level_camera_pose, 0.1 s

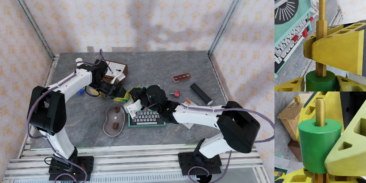R -24 683 448, -72 34 61, -27 -94 22, 9. L -49 681 420, 85 47 -23, 40 -87 -30, 28. Camera 866, 1 83 56, 100 -1 0
R494671362428534561473406522009 L488670355585547477540413470028

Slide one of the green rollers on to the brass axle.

R494671362427534559473406522000 L488670355585547476539413469054
